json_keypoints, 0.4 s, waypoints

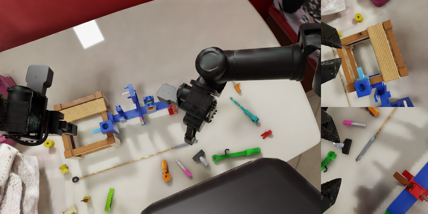R 237 -133 118, -23 -7 -97, 62 -78 -9, 68. L 354 260 239, 0 0 -100, -34 -94 0, 21. Camera 168 29 942, 23 -8 -97, -33 -94 0
{"right": {"points": [264.5, -124.3, 234.5, 209.7, -98.9, 121.9, 264.1, -167.4, 114.2]}, "left": {"points": [354.2, 259.9, 359.1, 347.0, 241.2, 239.1, 361.0, 279.2, 239.1]}}

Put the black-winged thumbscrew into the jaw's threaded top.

{"right": {"points": [214.6, -103.8, 164.1, 154.1, -78.1, 54.5, 187.7, -159.5, 52.3]}, "left": {"points": [354.2, 259.7, 359.0, 347.2, 241.2, 239.0, 360.9, 278.5, 239.0]}}
